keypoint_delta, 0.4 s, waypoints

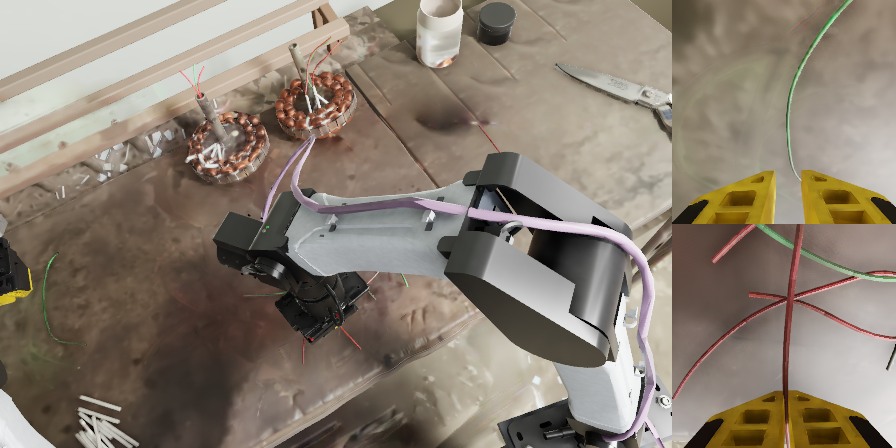R -73 679 214, 7 100 -3, 78 -3 63, 1. L -527 647 257, 1 100 -1, 92 0 40, 13. Camera 714, -9 88 47, 99 10 0

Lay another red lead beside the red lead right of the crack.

R496474502490499509483501503 L500503500505500501497500497
